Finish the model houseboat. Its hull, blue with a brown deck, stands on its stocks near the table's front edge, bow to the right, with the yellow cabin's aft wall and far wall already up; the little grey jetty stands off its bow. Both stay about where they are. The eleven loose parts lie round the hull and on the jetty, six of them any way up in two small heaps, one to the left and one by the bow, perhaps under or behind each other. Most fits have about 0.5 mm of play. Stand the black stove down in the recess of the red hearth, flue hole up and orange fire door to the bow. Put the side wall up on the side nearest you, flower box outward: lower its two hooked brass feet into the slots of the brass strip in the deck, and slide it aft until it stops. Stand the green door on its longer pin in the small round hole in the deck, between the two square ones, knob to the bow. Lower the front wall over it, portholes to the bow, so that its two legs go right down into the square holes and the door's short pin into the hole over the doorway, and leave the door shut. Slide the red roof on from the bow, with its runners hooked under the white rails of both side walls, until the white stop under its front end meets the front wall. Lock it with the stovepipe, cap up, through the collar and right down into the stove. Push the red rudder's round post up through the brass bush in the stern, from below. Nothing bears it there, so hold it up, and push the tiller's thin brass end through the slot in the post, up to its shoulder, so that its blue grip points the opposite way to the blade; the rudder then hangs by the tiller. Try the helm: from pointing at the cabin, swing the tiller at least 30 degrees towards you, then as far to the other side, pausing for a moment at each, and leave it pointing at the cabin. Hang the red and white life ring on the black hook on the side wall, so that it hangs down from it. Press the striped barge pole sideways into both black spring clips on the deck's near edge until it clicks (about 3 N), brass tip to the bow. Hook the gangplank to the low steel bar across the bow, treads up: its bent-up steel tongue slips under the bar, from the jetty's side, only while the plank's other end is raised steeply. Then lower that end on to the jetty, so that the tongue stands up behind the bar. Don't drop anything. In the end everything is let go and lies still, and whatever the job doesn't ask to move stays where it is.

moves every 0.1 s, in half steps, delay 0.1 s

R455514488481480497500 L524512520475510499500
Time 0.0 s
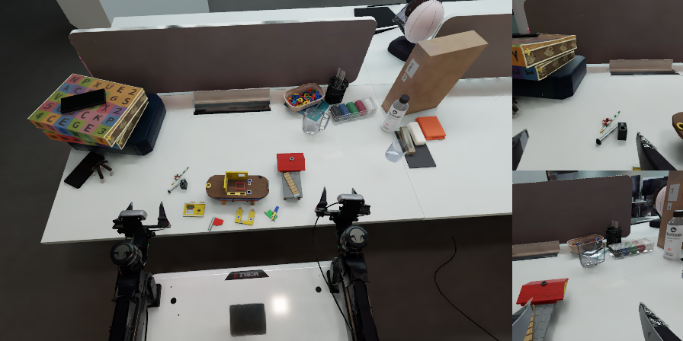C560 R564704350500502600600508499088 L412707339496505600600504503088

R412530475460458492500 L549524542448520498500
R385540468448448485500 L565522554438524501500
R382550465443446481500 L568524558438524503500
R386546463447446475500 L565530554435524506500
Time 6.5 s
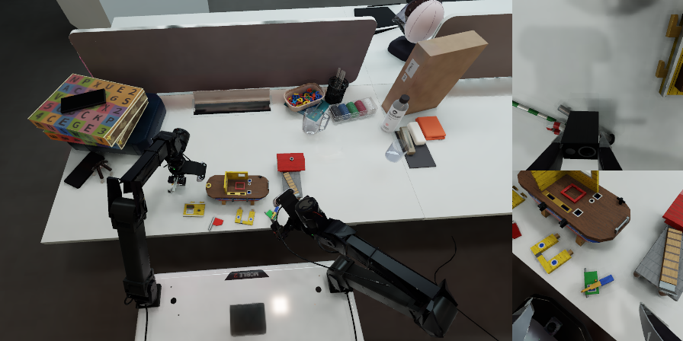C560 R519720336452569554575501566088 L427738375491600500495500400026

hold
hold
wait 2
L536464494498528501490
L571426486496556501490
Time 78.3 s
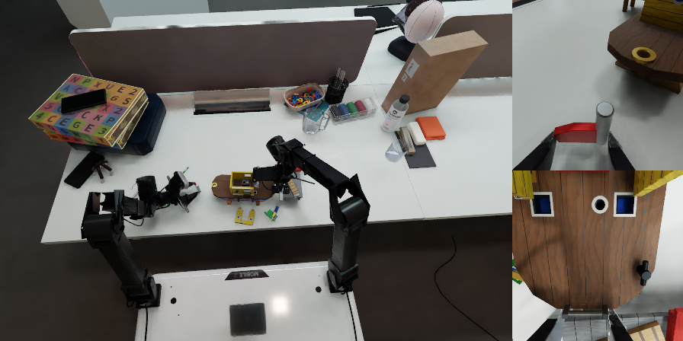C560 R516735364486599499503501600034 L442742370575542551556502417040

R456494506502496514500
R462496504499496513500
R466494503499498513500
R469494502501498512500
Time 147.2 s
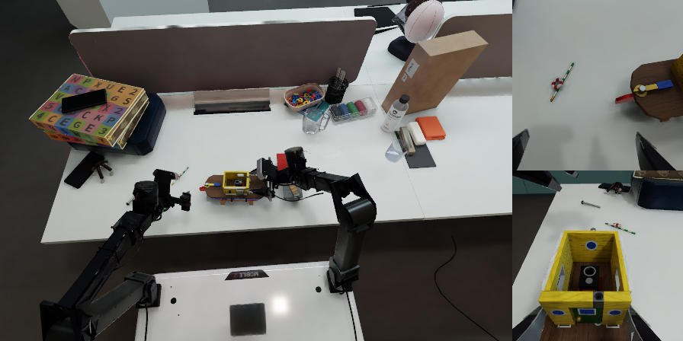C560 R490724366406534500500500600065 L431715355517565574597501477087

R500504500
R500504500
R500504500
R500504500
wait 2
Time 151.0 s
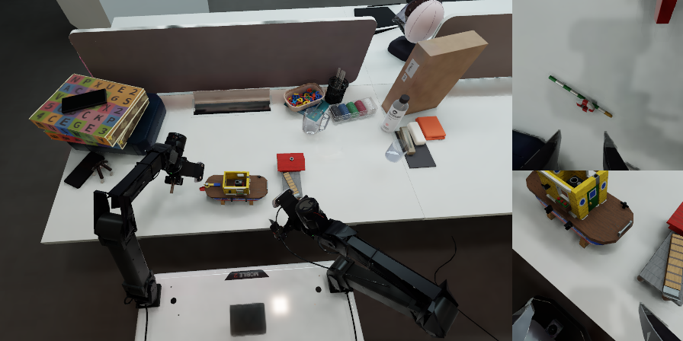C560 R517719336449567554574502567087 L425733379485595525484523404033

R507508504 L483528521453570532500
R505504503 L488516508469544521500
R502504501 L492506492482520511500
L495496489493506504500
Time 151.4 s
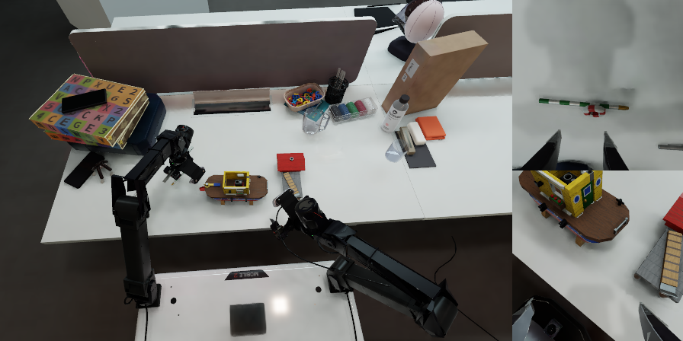C560 R518720336451568555575501566087 L423737384476596512451499413033

L496498493
L495500491
L497500490
L498500492
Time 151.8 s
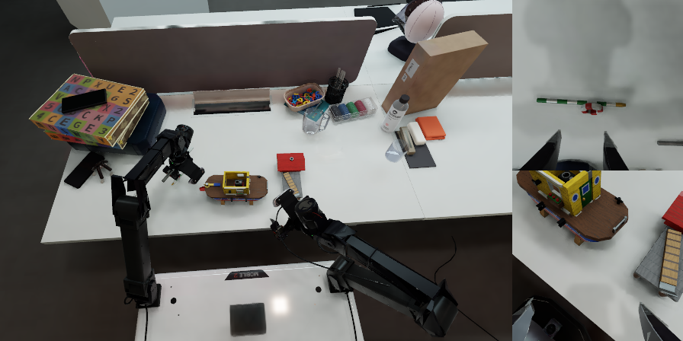C560 R518720336452568555576501565087 L423737384476596511449497414033

L497500497
hold
hold
hold
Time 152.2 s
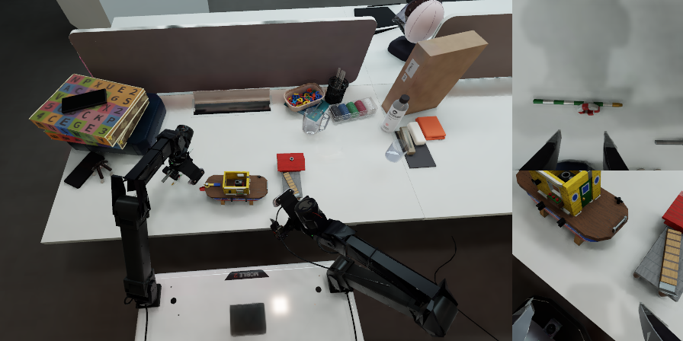C560 R518720336452568555576501565087 L423737383475596510449496414033

L493500504492484486505
L486502508482470474505
L481504507476458465506
L484504500473456464500
L498502494482472474500
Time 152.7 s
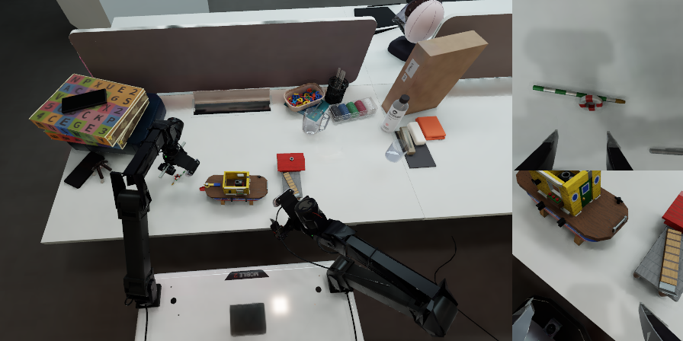C560 R518720336452568555576501565087 L419737386488599498465494407039

L506502490490488488500
L507500494496498495500
L512500499
L506500500
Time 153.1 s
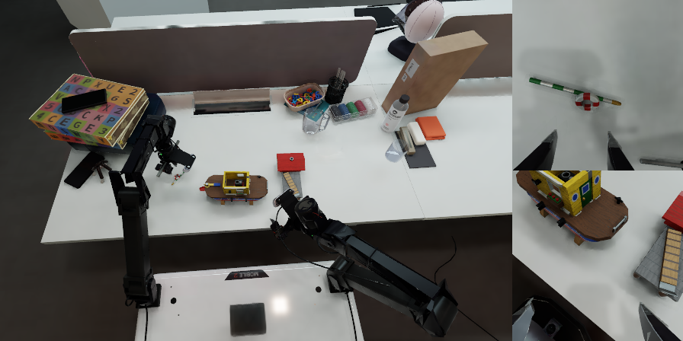C560 R518720336452568555576501565087 L417737386496600492473491404039

L504500501
L504500499
hold
hold
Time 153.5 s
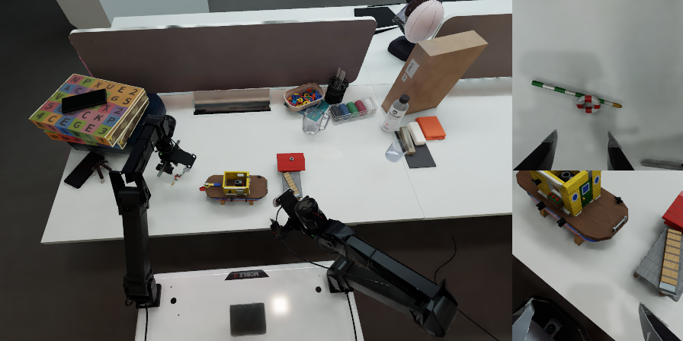C560 R518720336452568555576501565087 L418737386497600492473491404039

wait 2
L503520495
L504540493498500501500
L503542497
L503534503
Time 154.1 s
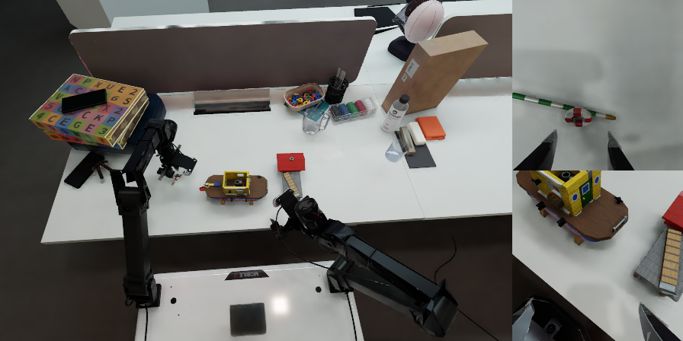C560 R518720336452568555576501565087 L418742383497599488473488404039

L501528504
L502520506
L500508506
L499502504
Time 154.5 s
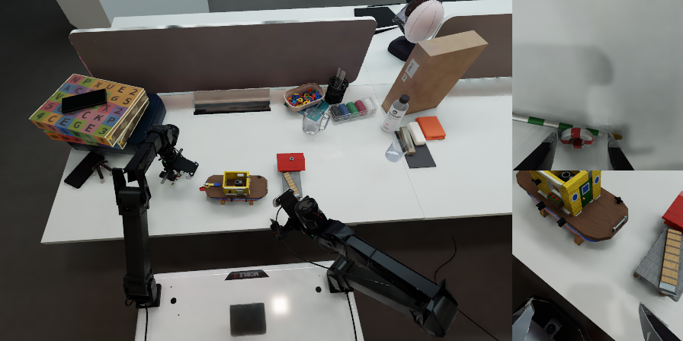C560 R518720336452568555576501565087 L419747383497599489473489404039

L501500504
L501500504
L501500504500500500474
L501500504500500500474
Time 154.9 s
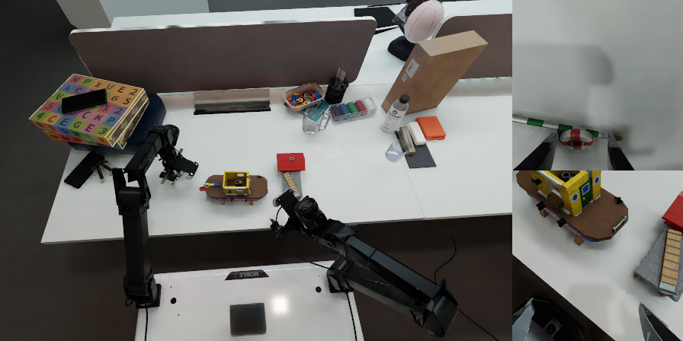C560 R518720336452568555576501565087 L419747383497599489473489404035

L501500504502500499484
L501500502500500500490
L501500502500500500490
L500500500500500500490
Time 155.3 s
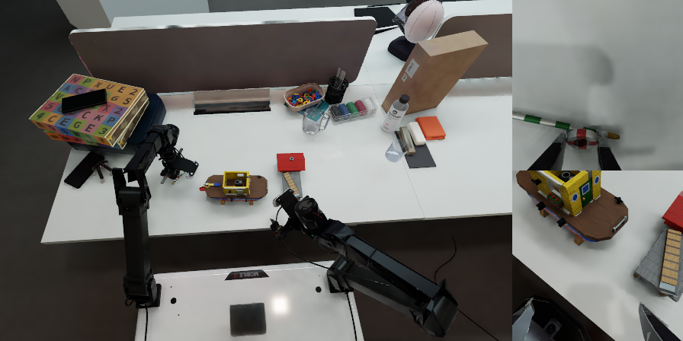C560 R518720336452568555576501565087 L419747383497599490473489404025

L500484500
L500468500
L500458500
L498456494
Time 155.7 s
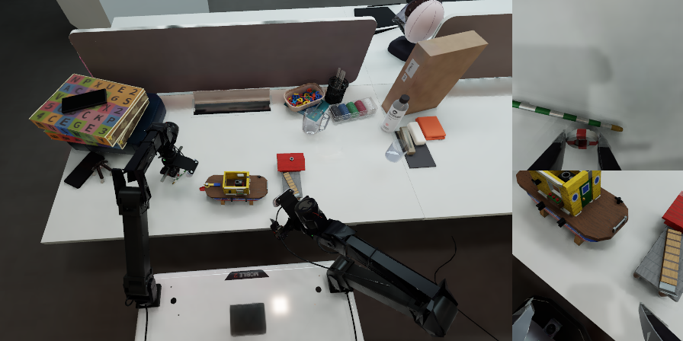C560 R518720336452568555576501565087 L419745385497600491473491404025

L498468494
L498482494
L499490496
L499490498
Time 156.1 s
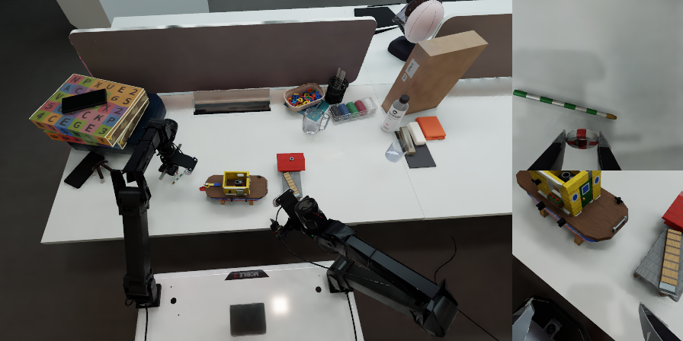C560 R518720336452568555576501565087 L419741384497599490473490404025

L499490498
L500492500
L500494500
hold
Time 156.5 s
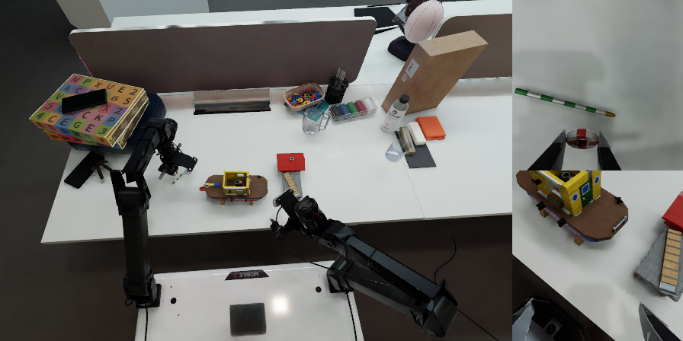C560 R518720336452568555576501565087 L419740384497599490473490404025

hold
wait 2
L524482460518486512490
L549466422535470521490
L574450417558458521490
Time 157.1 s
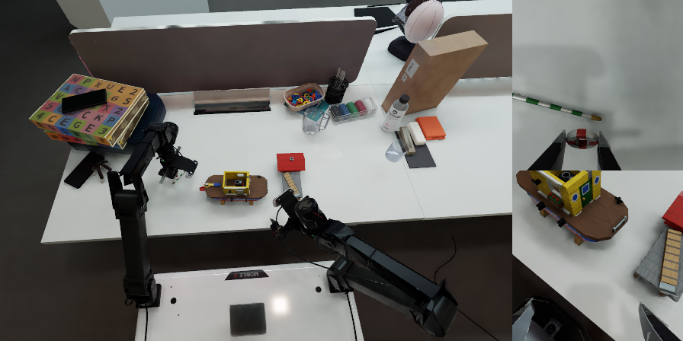C560 R518720336452568555576501565087 L421738377493600493478492403025

L578454430571450515490
L570462439571444503490
L566464446573442494490
L567468456573444479490
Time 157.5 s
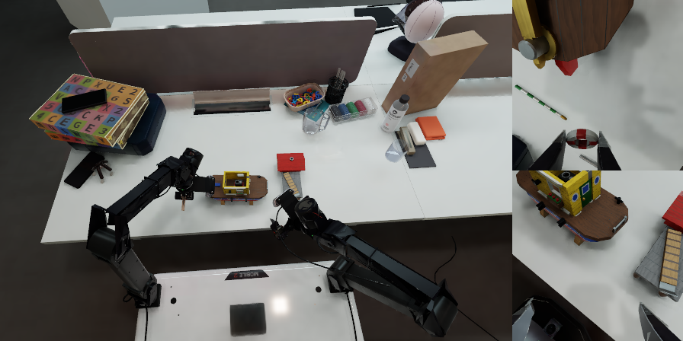C560 R518720336452568555576501565087 L436729360482594528503529404025

L564470463573444471490
L563474474570448460490
L561476479568450454490
L559478488563452445490
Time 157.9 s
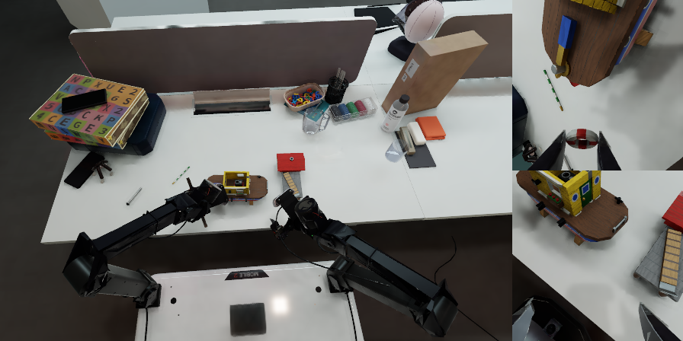C560 R518720336452568555576501565087 L449725350484579560536561429025

L560478492560454440490
L558482498556458432490
L556484501553462429490
L554488508550464426490
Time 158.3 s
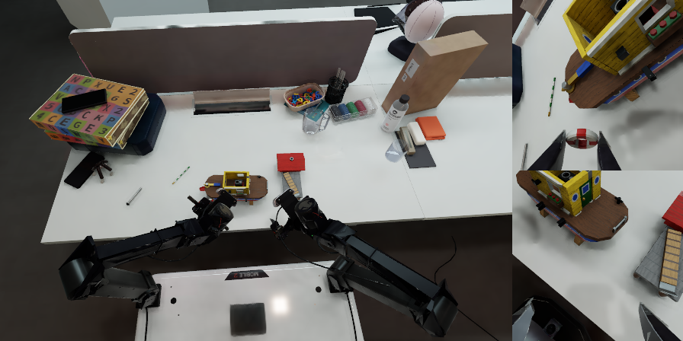C560 R518720336452568555576501565087 L460723347492559580572559463025

L553490512547468422490
L550492517541472418490
L550492521536474415490
L539496535529480432490
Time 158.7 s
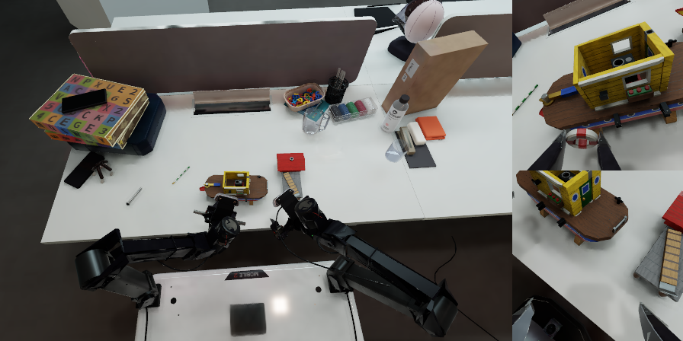C560 R518720336452568555576501565087 L470724348501540592596526488025

L526500547521484450490
L511498532513490473490
L504494515506496486490
L502494506505498495490
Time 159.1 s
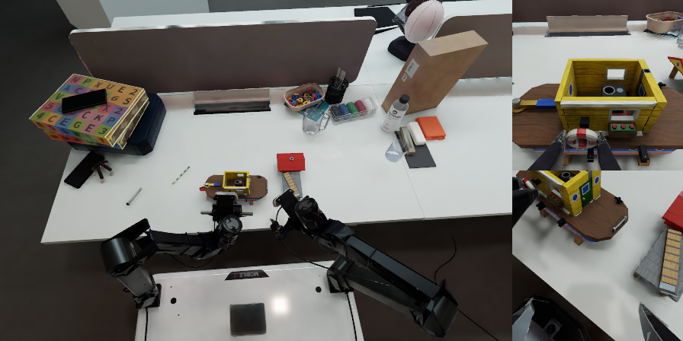C560 R518720336452568555576501565087 L475725354502530595600501497025

L499498504
L499498504
hold
hold
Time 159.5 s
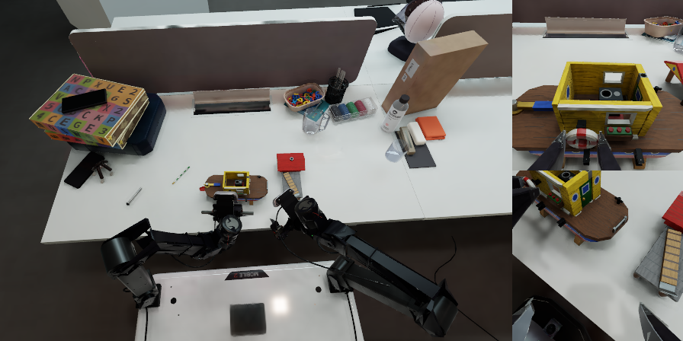C560 R518720336452568555576501565087 L475724354503529596600499497025

L496498501
hold
hold
hold
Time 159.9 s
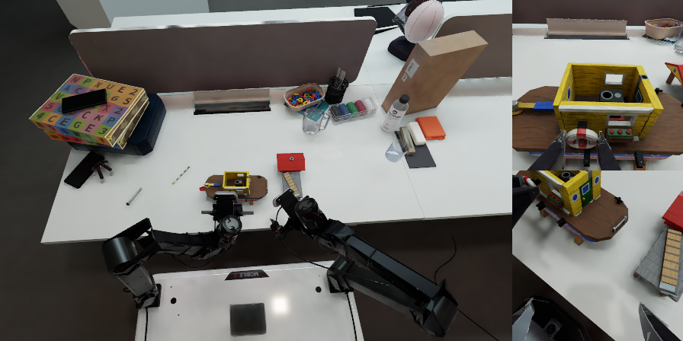C560 R518720336452568555576501565087 L475724354503528596600499498025

hold
L497502505
L497502511501500502490
L500502515
L504500513
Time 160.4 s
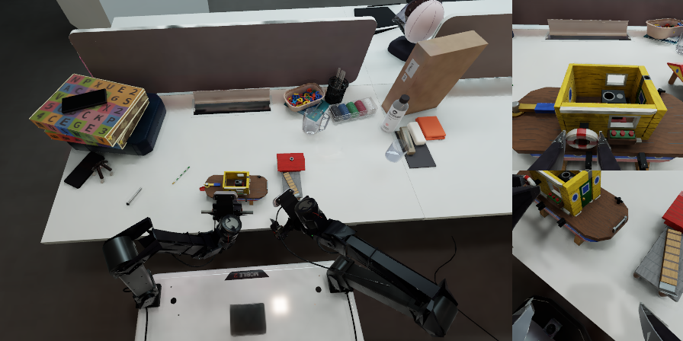C560 R518720336452568555576501565087 L475724355502527596600500498025

L508498512
L508498512
L507498510
L507498509
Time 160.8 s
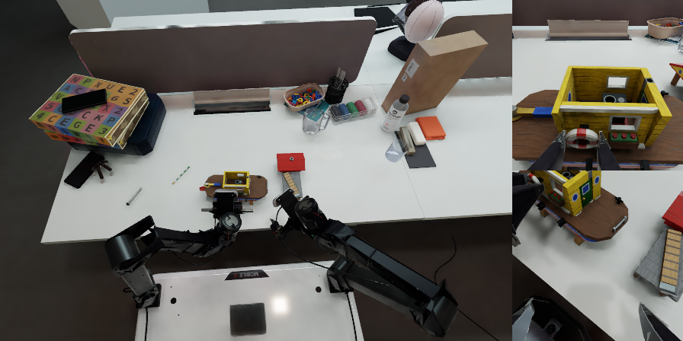C560 R518720336452568555576501565087 L475725357502527596600501498025

L504498507
L504498505
L505498505
L505498505
L505498505
L505498505
L505498505
L505504503
L504510501
L502510499
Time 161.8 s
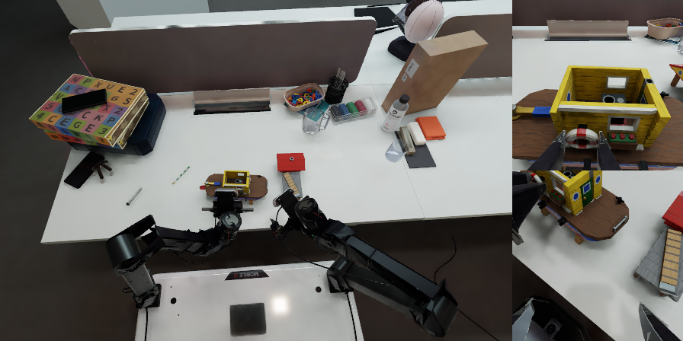C560 R518720336452568555576501565087 L475725357502527596600500498025

L501508498
L501506498
L501508498
L501508498
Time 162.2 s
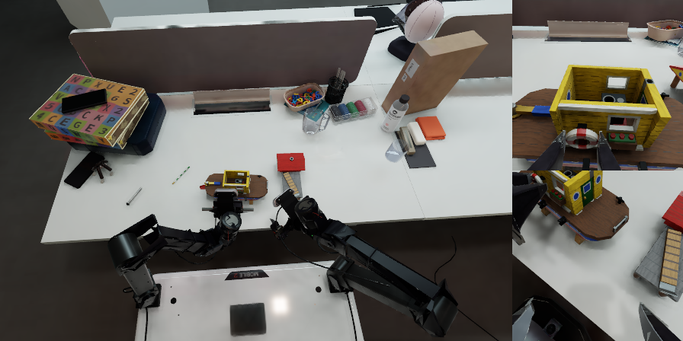C560 R518720336452568555576501565087 L475725358502526596600499498025

L501506498
L501506498
L501508498
L501506498
L501504498
L500502500
hold
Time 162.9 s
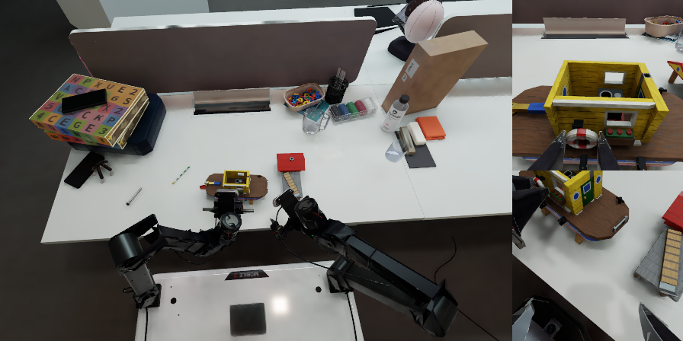C560 R518720336452568555576501565087 L476726357504528596600500496025

hold
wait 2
L498496501500498500514
L498498501500496500507
hold
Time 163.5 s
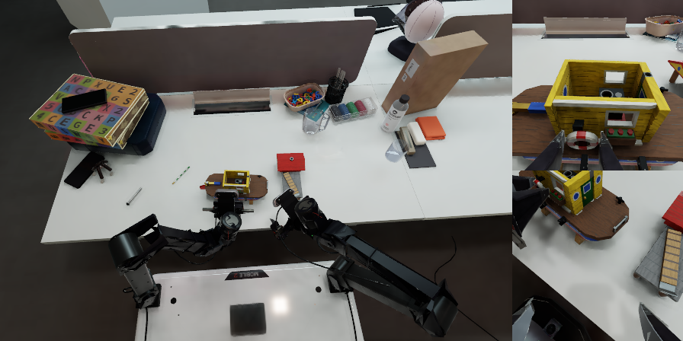C560 R518720336452568555576501565087 L475726357503528596600500497030

hold
hold
hold
hold
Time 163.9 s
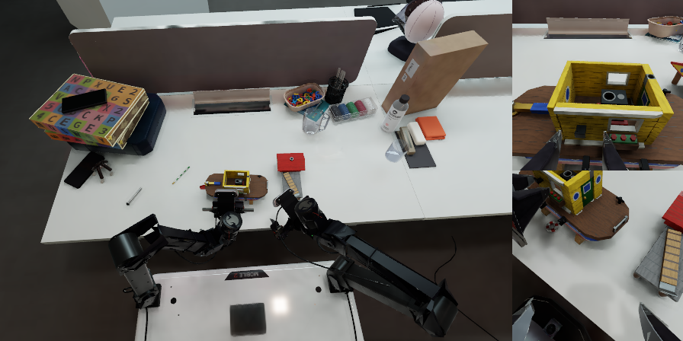C560 R518720336452568555576501565087 L475726358502528596600500498032

hold
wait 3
L500490471499502504500
L499482444499506511500
L500484454494516537500
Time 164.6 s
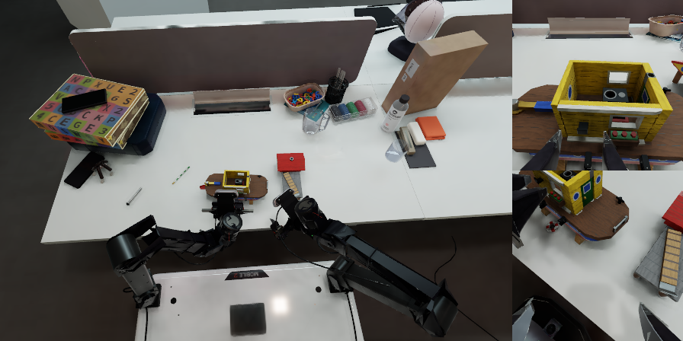C560 R518720336452568555576501565087 L475725355502528596600502498032

L499494482490522561500
L501500496486530577500
L503502497485534579500
L503504497485536579500
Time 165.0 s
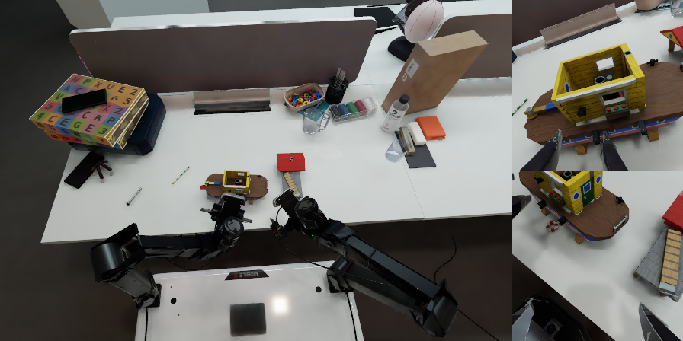C560 R518720336452568555576501565087 L475723351504535594592535483032

L503506497485538579500
L503506497484540577500
L503504497484542575500
L505506495484544575500
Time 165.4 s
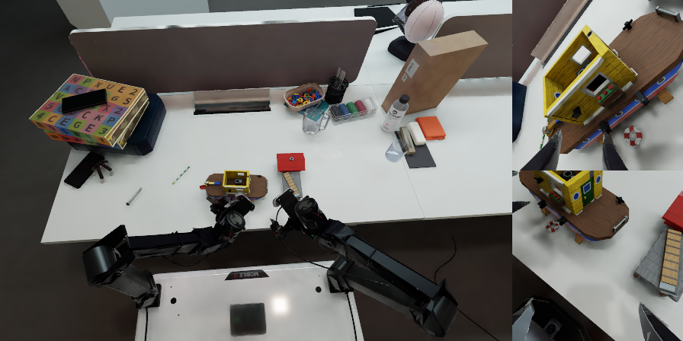C560 R518720336452568555576501565087 L476723350505546589560570461032

L503506495483546573500
L503508495483548571500
L503508497482550569500
L505508495482552569500
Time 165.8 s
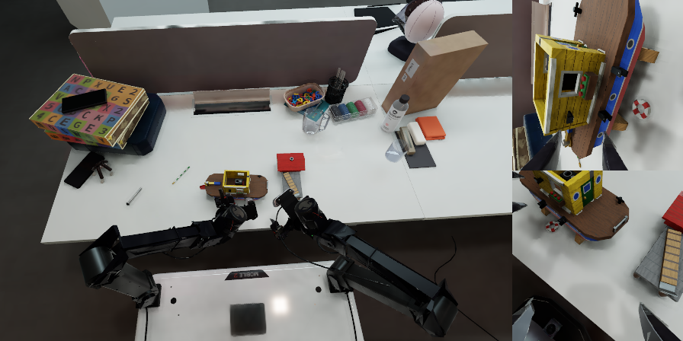C560 R518720336452568555576501565087 L476724350506557582512581443032

L505510495482554567500
L502514493481556566500
L502516493480558564500
L503516495478560562500
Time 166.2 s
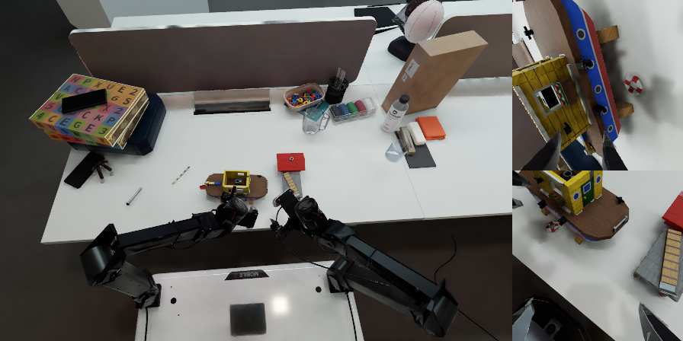C560 R518720336452568555576501565087 L476725350506568573461569439032

L503518495477562560500
L502520493477564558500
L502524491476566556500
L504528491475568553500
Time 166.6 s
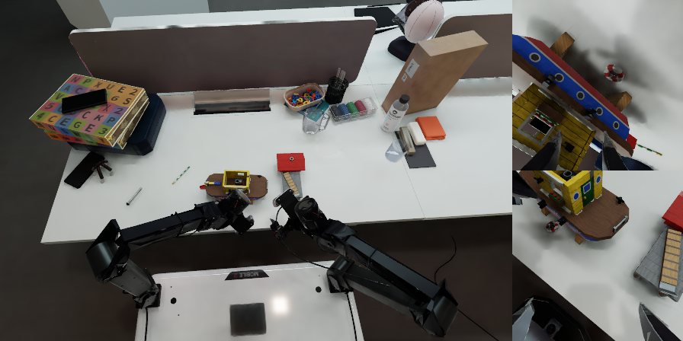C560 R518720336452568555576501565087 L477727350504578562421541454032

L502532491475568551500
L504550491474570547500
L502566491473572545500
L501548489481548528500
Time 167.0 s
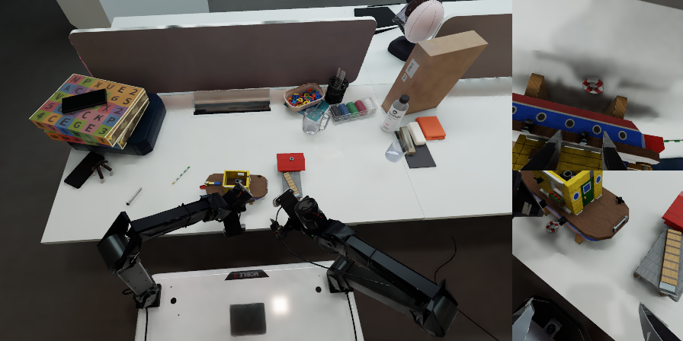C560 R518720336452568555576501565087 L477734350501587549401509487032

L502520491491524511500
L503502495496508501500
L505502495496506499500
L505502496
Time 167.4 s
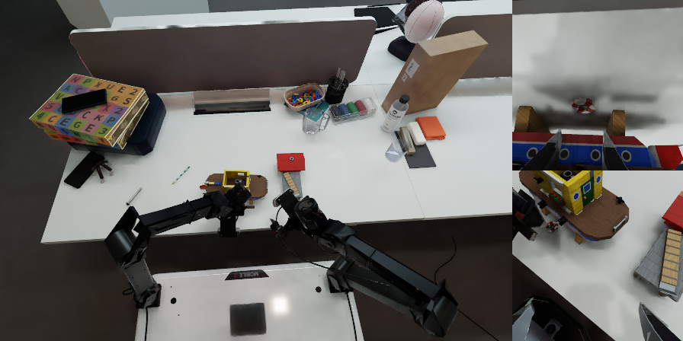C560 R518720336452568555576501565087 L476738349500590544400500501032

L503500497
hold
L499502496
hold
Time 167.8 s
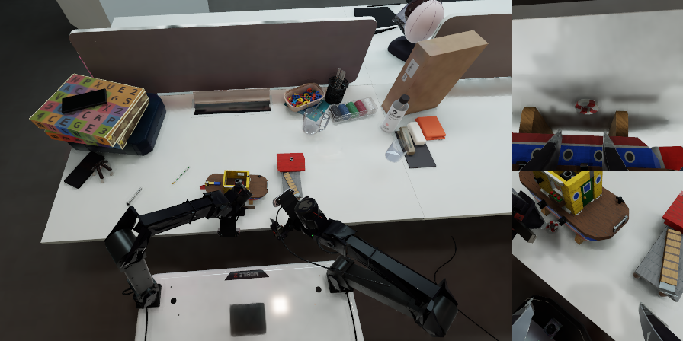C560 R518720336452568555576501565087 L477738349501591543400500502032

hold
hold
L500520508
L501540518
L502546520
